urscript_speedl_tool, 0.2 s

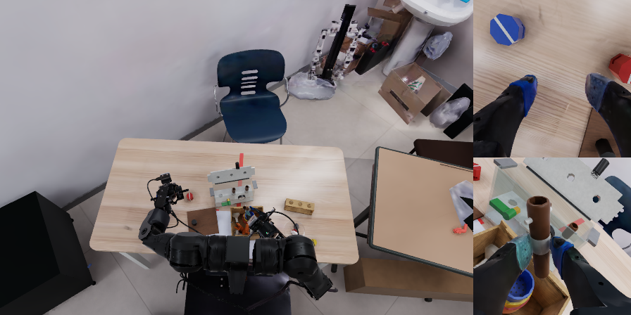R 59 1178 428, -59 20 79, 65 -46 60, 16. L -292 1259 516, -13 96 26, 95 4 31, 44. Camera 1324, 1 86 50, 100 -1 0

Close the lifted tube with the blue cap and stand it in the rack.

speedl(in_tool([0.000, 0.000, 0.000, 0.00, 0.00, 0.00]), a=5) # right
rq_move(247) # right
speedl(in_tool([0.018, -0.044, 0.008, 0.26, 0.39, -0.53]), a=5) # left
rq_move(131) # left
